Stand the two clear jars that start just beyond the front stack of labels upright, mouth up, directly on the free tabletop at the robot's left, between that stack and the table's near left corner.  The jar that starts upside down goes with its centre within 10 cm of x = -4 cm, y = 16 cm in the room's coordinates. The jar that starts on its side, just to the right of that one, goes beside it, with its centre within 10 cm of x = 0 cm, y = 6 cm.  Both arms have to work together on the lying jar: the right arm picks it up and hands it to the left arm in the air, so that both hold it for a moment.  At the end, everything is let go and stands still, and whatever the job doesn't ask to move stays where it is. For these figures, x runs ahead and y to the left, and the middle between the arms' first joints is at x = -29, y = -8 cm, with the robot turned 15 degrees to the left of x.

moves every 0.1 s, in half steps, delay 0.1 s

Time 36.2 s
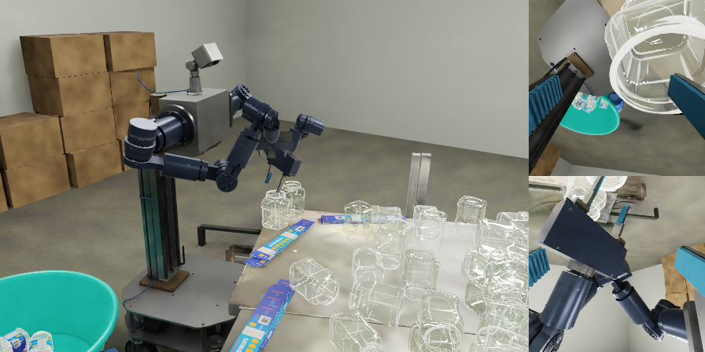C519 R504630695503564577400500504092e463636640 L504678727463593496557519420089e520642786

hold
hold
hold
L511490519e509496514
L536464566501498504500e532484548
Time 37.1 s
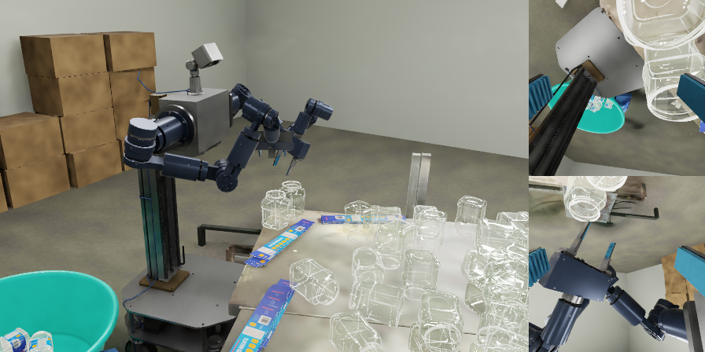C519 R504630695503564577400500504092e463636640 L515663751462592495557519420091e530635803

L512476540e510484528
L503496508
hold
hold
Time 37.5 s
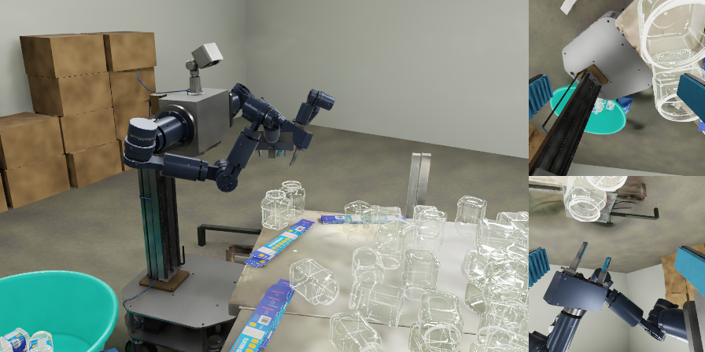C519 R504630695503564577400500504092e463636640 L518658760463593495558518420091e533632812

hold
hold
hold
hold
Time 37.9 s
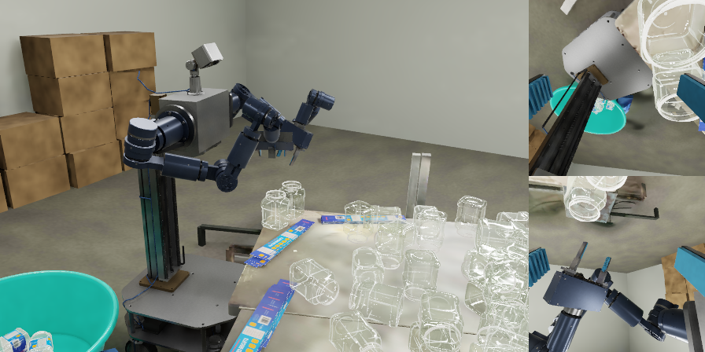C519 R504630695503564577400500504092e463636640 L518658760463593495558518420091e533632812

hold
hold
hold
hold
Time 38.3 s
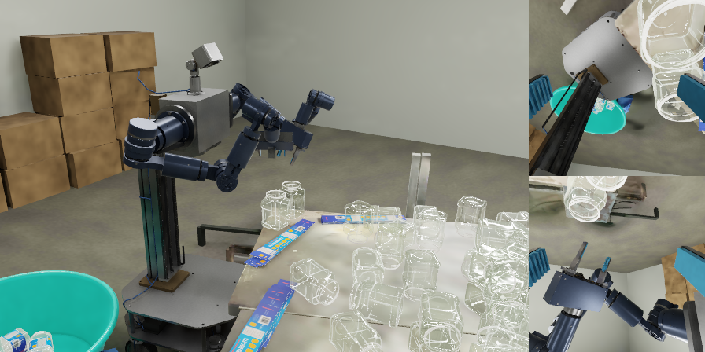C519 R504630695503564577400500504092e463636640 L518658760463593495558518420091e533632811

hold
hold
hold
hold
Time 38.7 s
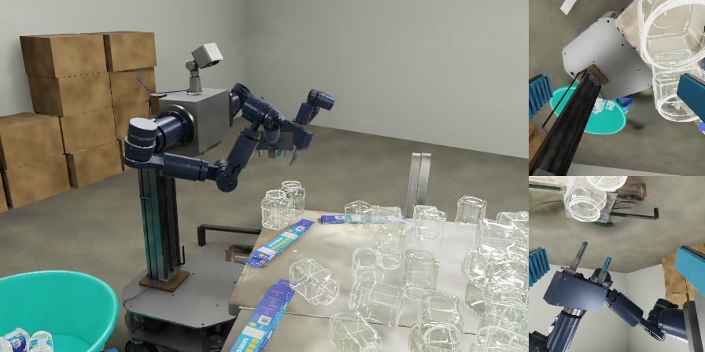C519 R504630695503564577400500504092e463636640 L518658760463593495558518420091e533632811

done
